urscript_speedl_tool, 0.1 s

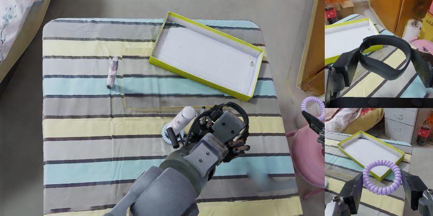R 450 641 264, -39 50 77, 89 0 45, 53. L 283 675 249, 60 47 65, 75 -3 -67, 65. Camera 850, 18 92 35, 98 -19 0

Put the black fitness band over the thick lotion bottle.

speedl(in_tool([0.000, 0.000, 0.000, 0.00, 0.00, 0.00]), a=5) # right
rq_move(133) # right
speedl(in_tool([-0.017, -0.156, -0.102, 0.00, 0.11, -0.04]), a=5) # left
rq_move(98) # left
